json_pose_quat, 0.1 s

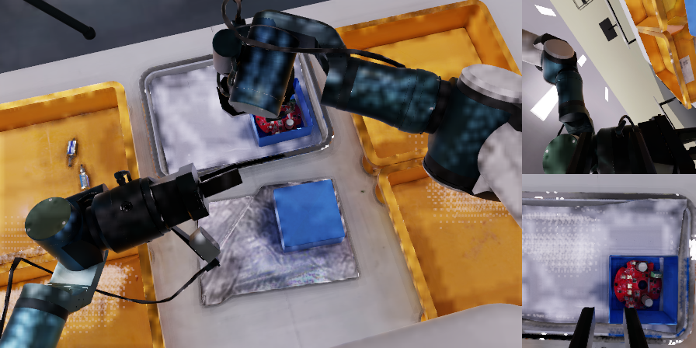R 477 -28 128, 34 0 -94, 1 -100 0, 26. L 309 46 224, 11 -99 7, 51 0 -86, 33. Camera 63 67 875, 34 -9 -94, -26 -97 0
{"right": {"position": [0.477, -0.028, 0.128], "rotation": [0.001, -0.985, -0.003, -0.172], "gripper": 0.026}, "left": {"position": [0.309, 0.046, 0.224], "rotation": [0.234, 0.143, 0.667, -0.693], "gripper": 0.033}}

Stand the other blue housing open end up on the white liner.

{"right": {"position": [0.459, -0.031, 0.116], "rotation": [0.015, -0.986, -0.009, -0.164], "gripper": 0.028}, "left": {"rotation": [0.233, 0.142, 0.667, -0.693], "gripper": 0.034}}
